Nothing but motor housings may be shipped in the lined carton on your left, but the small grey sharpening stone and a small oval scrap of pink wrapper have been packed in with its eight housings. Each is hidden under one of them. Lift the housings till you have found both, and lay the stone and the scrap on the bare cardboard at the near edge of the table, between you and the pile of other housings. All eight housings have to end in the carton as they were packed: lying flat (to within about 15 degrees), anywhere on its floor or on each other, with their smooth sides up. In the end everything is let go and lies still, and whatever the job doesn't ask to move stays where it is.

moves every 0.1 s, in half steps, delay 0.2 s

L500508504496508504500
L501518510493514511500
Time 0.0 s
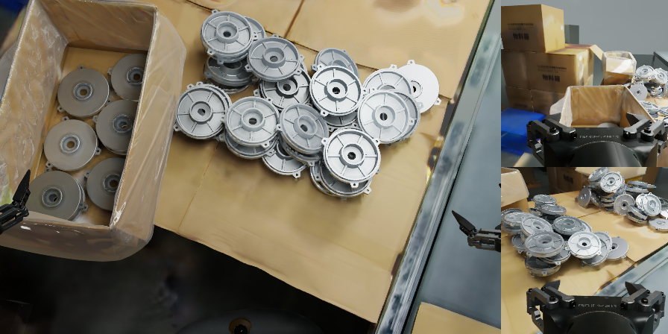C574 R599746306461557573588500547102e589716172 L397709313515527595599499485102e398714157

L495532516490522519494e401432515
L498542520486530523494e380410525
L496546520480532524491
L492538521480532526494
L490528523480534528491
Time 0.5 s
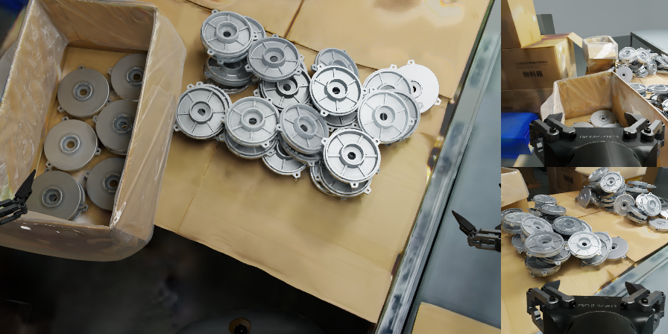C574 R599746306461557573588500547102e589716172 L399716317531540587592512462095e379700163

L488522523478536528494e403392581
L486512523480532528492e417388586
L484510522480530528495
L486508521480530528492
L484504524480530528495
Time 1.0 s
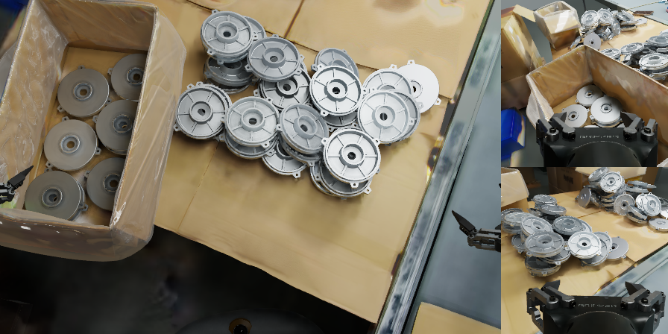C574 R599746306461557573588500547102e589716172 L398721322543565563568524430083e357674186

L484504522480528526493
L484504522482526526495
L484506524479530530492
L484506526477534534494
L485504533475534536491
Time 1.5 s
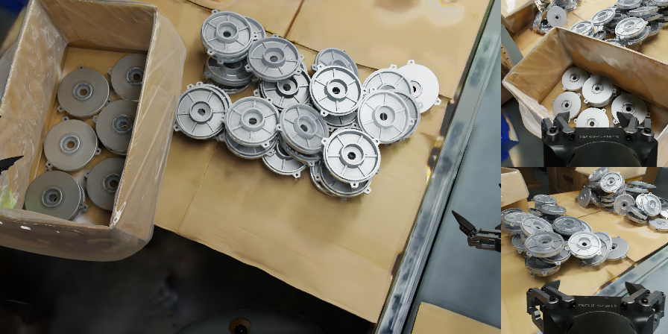C574 R599746306461557573588500547102e589716172 L396721327539582541542523412074e353653209

L487506533475534536493
L489504537475534538490
L491504537478532540493
L497504534481528536492
L499504528483524530495
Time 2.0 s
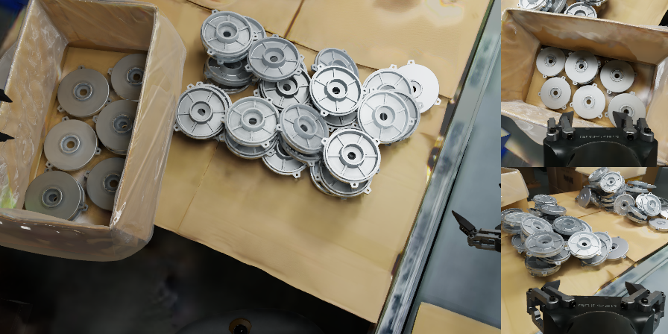C574 R599746306461557573588500547102e589716172 L395721335516598512504511401060e361630240

L498504520488516521495
L497502516491512515500e550464546
L495502507495506509500e532472523
L492498505
L494498503
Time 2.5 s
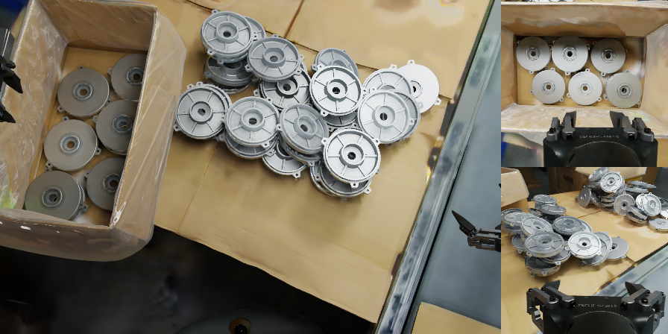C574 R599746306461557573588500547102e589716172 L396722340500600500488500401054e374622256

hold
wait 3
L500520502500504500500
L502540504500508500500
L508572501500516500500
L510590503500520500500
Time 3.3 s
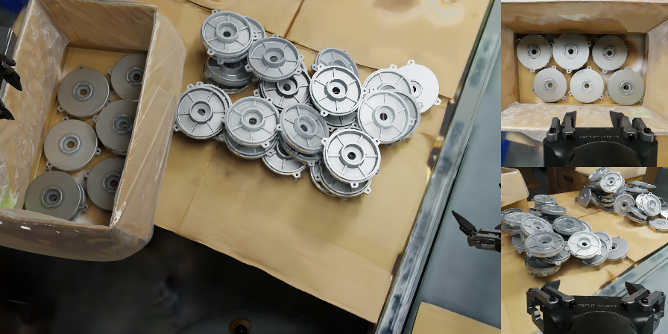C574 R599746306461557573588500547102e589716172 L395725341500600501486501401054e376622259

L516612501496526498500e518532539
L516624503496528500500e522540546
L508628503498524500500
L508628499498520500500
L504612500498510500500
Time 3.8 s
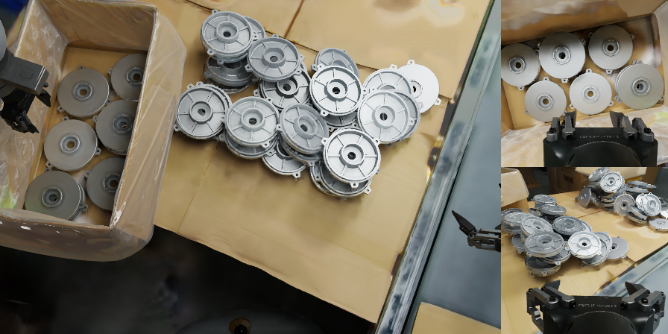C574 R599746306461557573588500547102e589716172 L398752343500600501465501406054e378631267

L504596498
L498568500
L498550498
L500524500
L500508498
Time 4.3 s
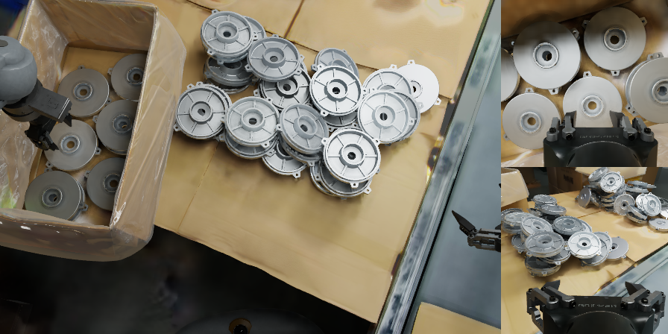C574 R599746306461557573588500547102e589716172 L399774344500600501461501408054e381642274

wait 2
L502506500
L502512498
L502512498
L504512496
L504514498
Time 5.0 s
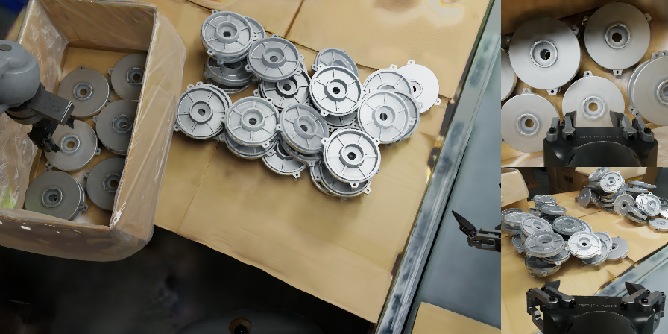C574 R599746306461557573588500547102e589716172 L399776343500600501461501408054e382644275

L502512496
L500514496
L500514500
L500512498
L502508498
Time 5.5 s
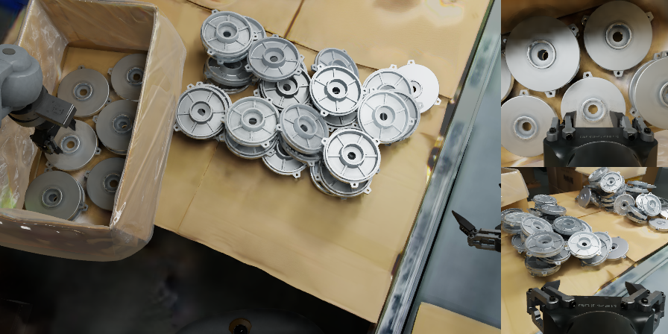C574 R599746306461557573588500547102e589716172 L399779343500600501461501408054e382645275

L502508500
L500512498
L500512498
L500510498
L502510498
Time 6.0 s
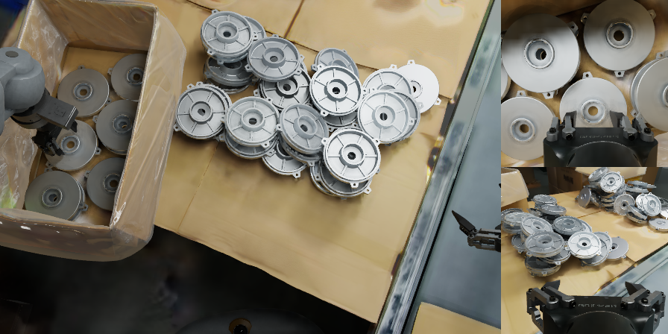C574 R599746306461557573588500547102e589716172 L399781343500600501461501408054e383646276

L502510500
L502512498
L502510498
L500500500
hold
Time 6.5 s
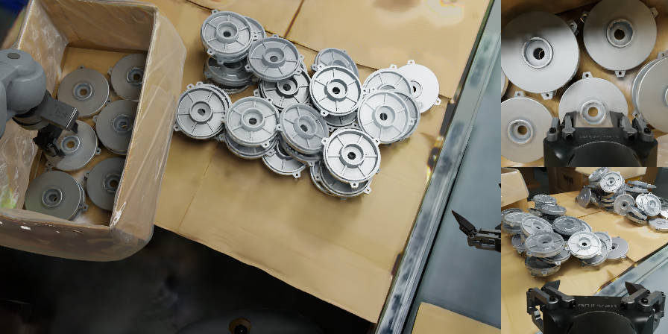C574 R599746306461557573588500547102e589716172 L399782343500600500461500408054e383647276

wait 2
L500502500500500500474
L500502500500500500474
L502502498500500500482
L502502498500500500487
L502502500500500500487
L502502500500500500487
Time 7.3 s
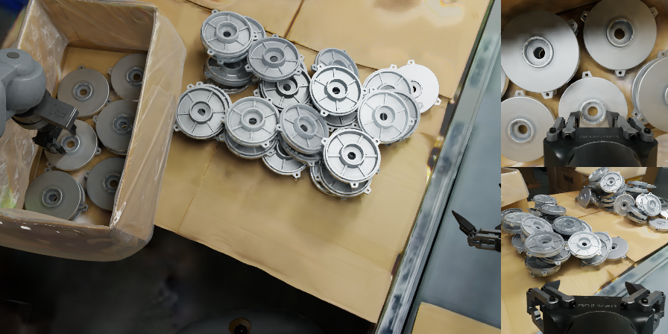C574 R599746306461557573588500547102e589716172 L399782343500600500461500408042e383646276

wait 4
L502482498
L502462498
L500430504
L501412508
L507428532
L513450553
L516474587
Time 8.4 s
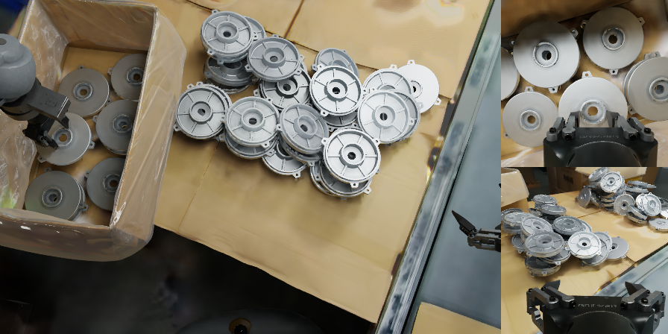C574 R599746306461557573588500547102e589716172 L399767345500600500461500408042e384642275

L514490609
L512496609
L503494600
L497492577
L497492556
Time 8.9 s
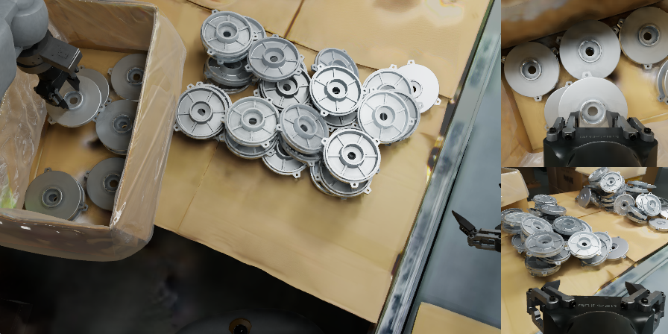C574 R599746306461557573588500547102e589716172 L404765367500600499459499409042e397648285

L495492529
L497494514
L498496504
hold
hold
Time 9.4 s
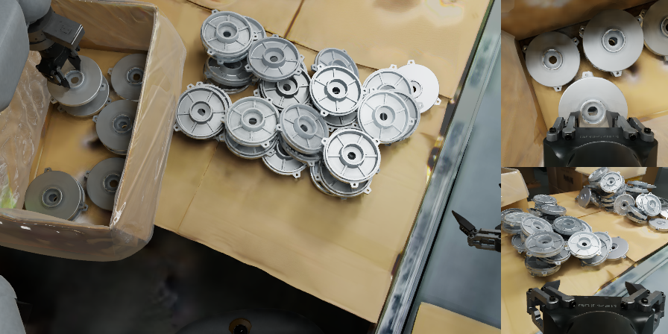C574 R599746306461557573588500547102e589716172 L403764373500600500461500408042e405655290

hold
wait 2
L498520502
L498540502
L496552500
L496546502
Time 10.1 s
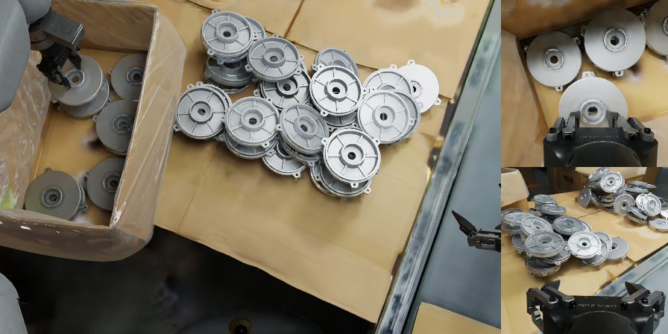C574 R599746306461557573588500547102e589716172 L404770374500600500460500408042e407658290

L494526505
L496512502
L496504502502500500514
L500502500502500500513
L498502498500500500510
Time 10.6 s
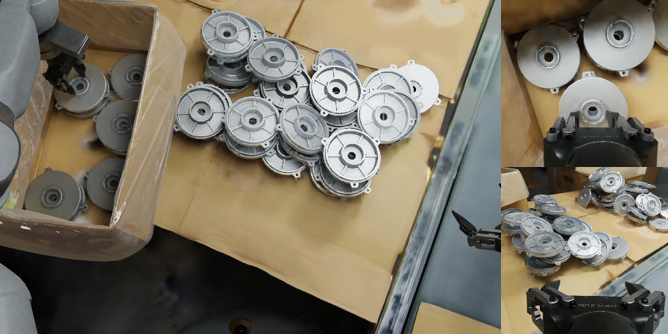C574 R599746306461557573588500547102e589716172 L404775374500600501461501408043e409664291

hold
hold
L500504496
L502504496
L499484490
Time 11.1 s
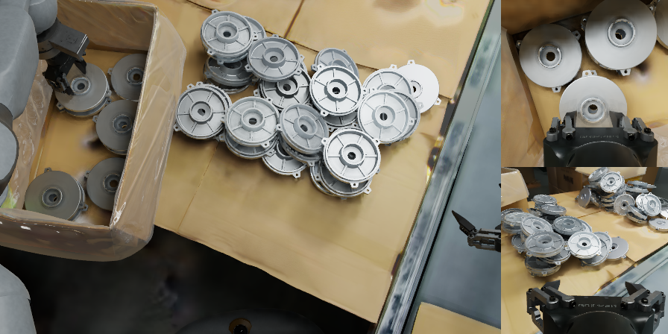C574 R599746306461557573588500547102e589716172 L403774375500600501461501408053e406661290

L499464484
L490464455
L489480425
L491500382e417412445
L498506366496504498500e420420437
L493506354496504498500
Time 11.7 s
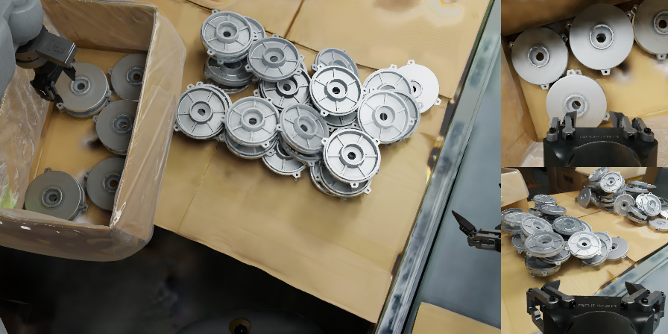C574 R599746306461557573588500547102e589716172 L400768362500600503462503408053e393647282

L493506352
L497506356
L496504362
L497504380
L499502398
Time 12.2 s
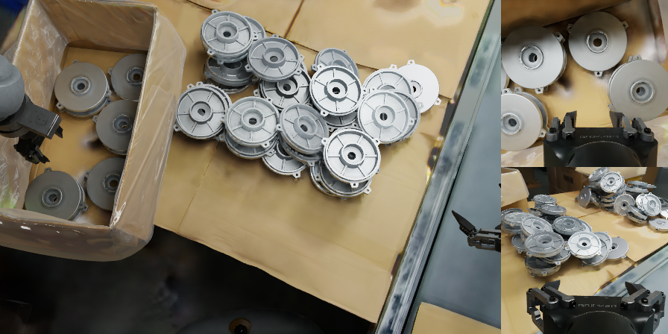C574 R599746306461557573588500547102e589716172 L395768329500600502461502408053e375634264

L502500428
L501502450
L502500476
L501500490
hold
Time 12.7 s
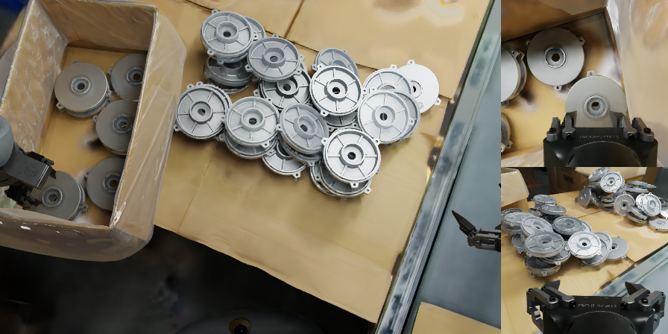C574 R599746306461557573588500547102e589716172 L395768313501600501460501408053e367632253

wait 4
L498514498
L500528496
L499536494
L500532496
L498522500
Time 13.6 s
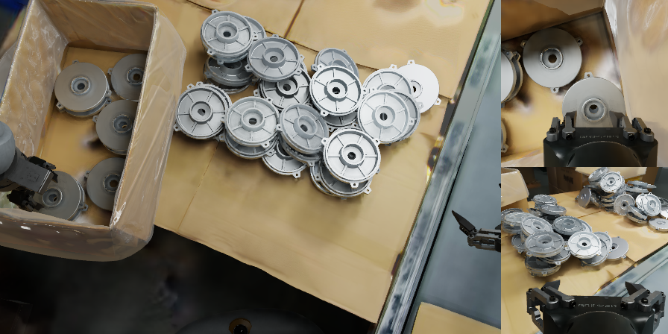C574 R599746306461557573588500547102e589716172 L395772312501600501460501408053e367633253

L500514502
L500506504500500502474
L500502502498500502474
L502502502500500500481
L500498500500500500487
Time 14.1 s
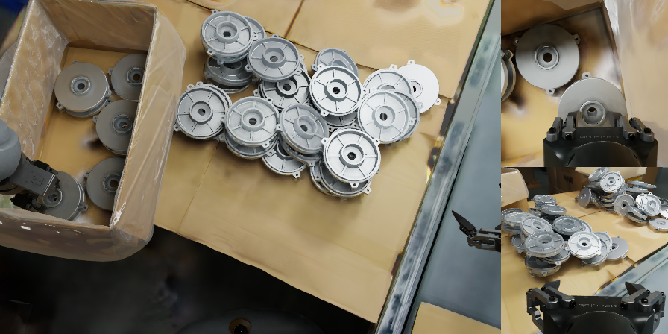C574 R599746306461557573588500547102e589716172 L395775312500600501460501408042e367634255

L500498500500500500487
L500498500500500500487
L501480506
L501460510
L508460539
L514470561
L512482593
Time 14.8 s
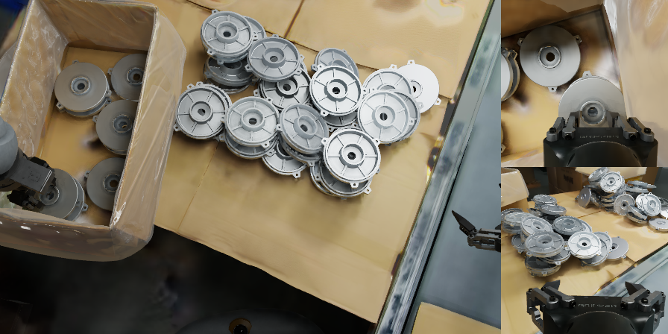C574 R599746306461557573588500547102e589716172 L395770314500600500461500408042e369633256

L512494609
L510498606
L506498594
L502498570
L503498552
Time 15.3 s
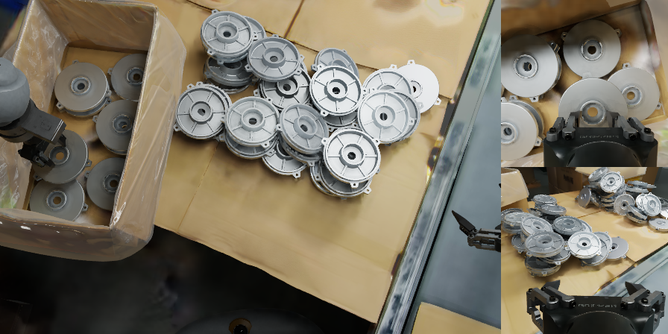C574 R599746306461557573588500547102e589716172 L399768336500600500460500408042e378634268

L500498526
L501500510
hold
hold
hold
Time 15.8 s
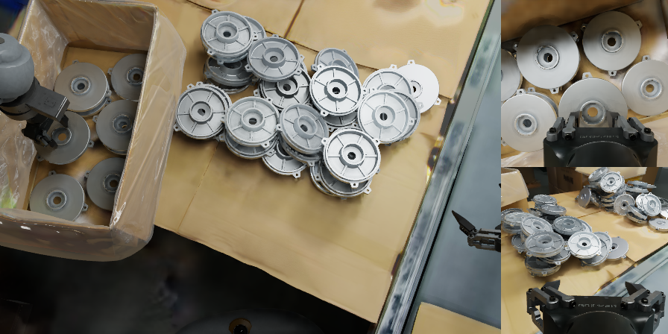C574 R599746306461557573588500547102e589716172 L399768343500600501461501408042e382638273

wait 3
L502514502
L500528502
L498546502
L496552504
L498546502
L498534502
L498520504
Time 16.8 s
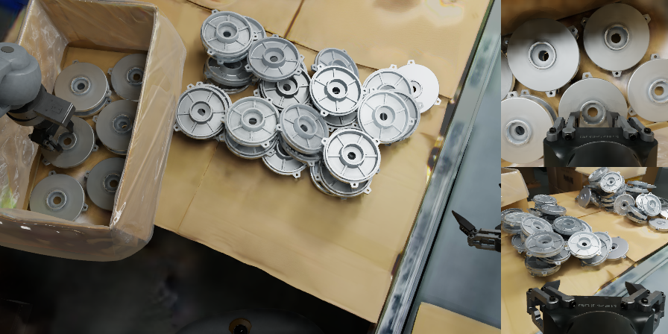C574 R599746306461557573588500547102e589716172 L399778343500600500461500408042e384643276

L498512504
L500504504500500500514
L500500504500500500513
L500500502500500500510
hold
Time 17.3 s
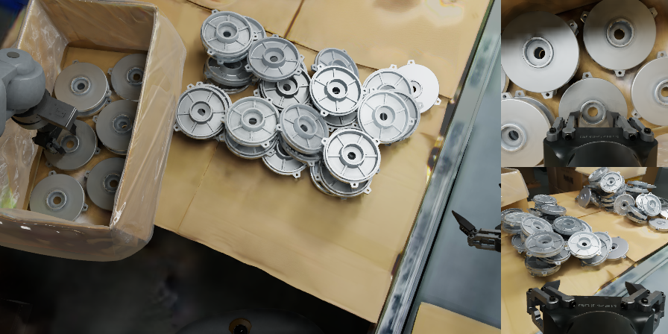C574 R599746306461557573588500547102e589716172 L399781344500600501461501408051e385645277

hold
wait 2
L499482494
L499464490
L493462466
L490474439
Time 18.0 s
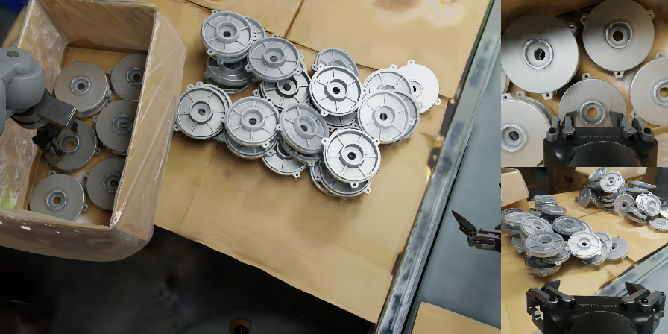C574 R599746306461557573588500547102e589716172 L399778343500600500461500408053e382643274

L489490405
L492496390
L495500396
L498502410
L500498438
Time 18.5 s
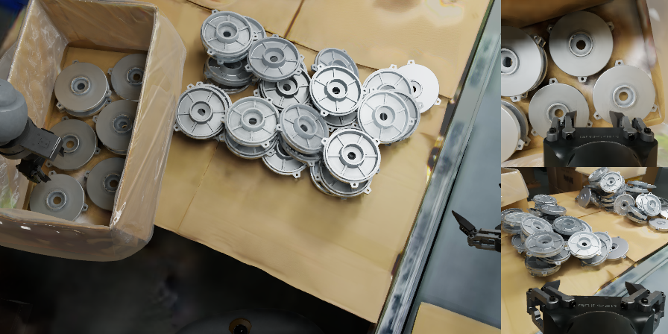C574 R599746306461557573588500547102e589716172 L395775322500600501461500408053e373636263

L500498454
L502498478
L501500492
hold
hold
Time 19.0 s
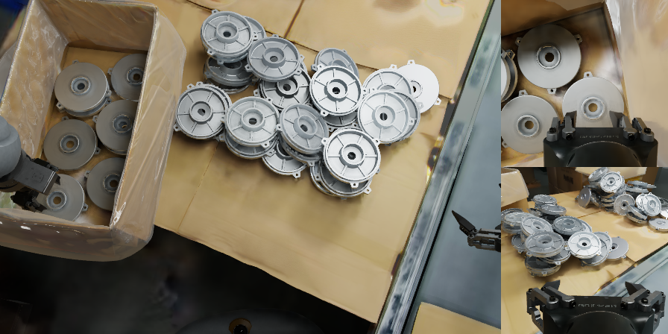C574 R599746306461557573588500547102e589716172 L395775312500600500461500408053e368635256

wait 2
L498512500
L500526498
L499534494
L500530498
L498520502
L498512502
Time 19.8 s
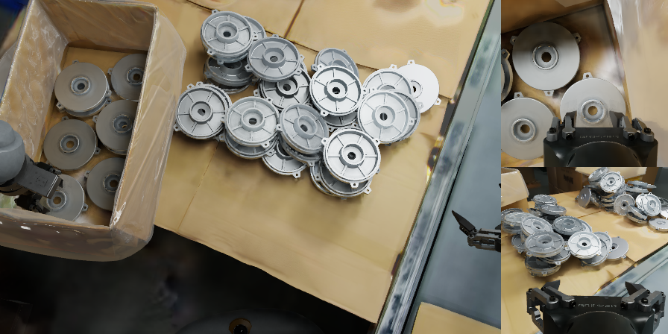C574 R599746306461557573588500547102e589716172 L395780312500600500461501408053e368636257

L500506502500500500474
L502504502500500500474
L502502502500500500482
L500502502500500500487
L500502502500500500487
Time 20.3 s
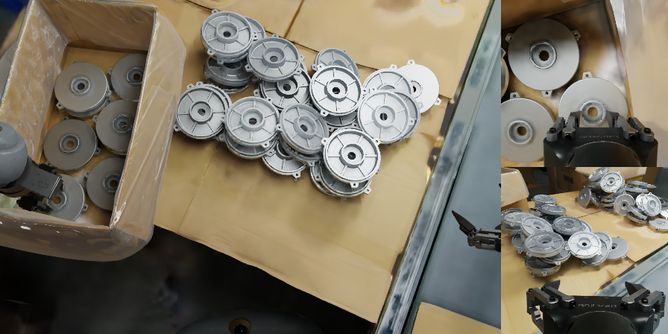C574 R599746306461557573588500547102e589716172 L395782312500600500461500408042e369637258

L502502502502500500487
L502478502
L500456502
L504442524
L508442541
L513462581
L514482613
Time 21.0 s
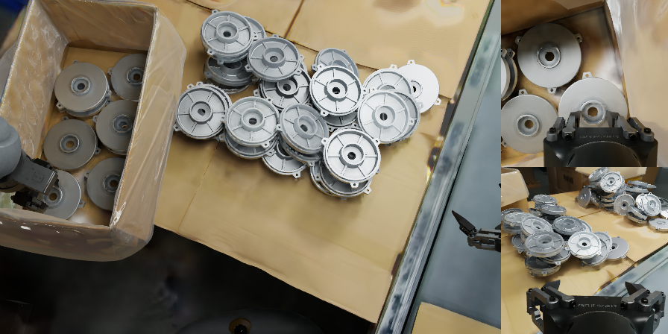C574 R599746306461557573588500547102e589716172 L396772317500600500461500408042e371635260

L510496616
L503500604
L501498580
L501498560
L499498530
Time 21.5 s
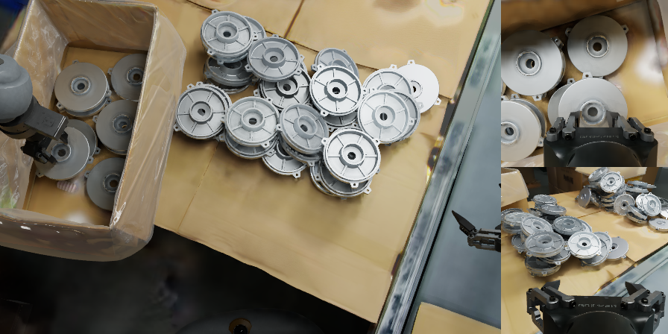C574 R599746306461557573588500547102e589716172 L399771339500600501460501408042e379636270

L501498512
hold
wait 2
L500514504
L498530504
L496528502
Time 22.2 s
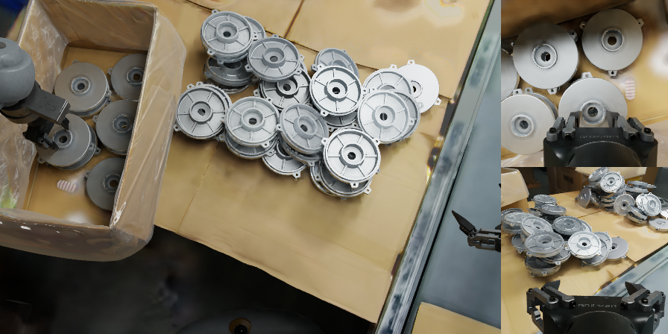C574 R599746306461557573588500547102e589716172 L399772343500600501461501408042e382639274

L496516502
L498504504500502500514
L500502502500502500513
L500500502500500500510
hold
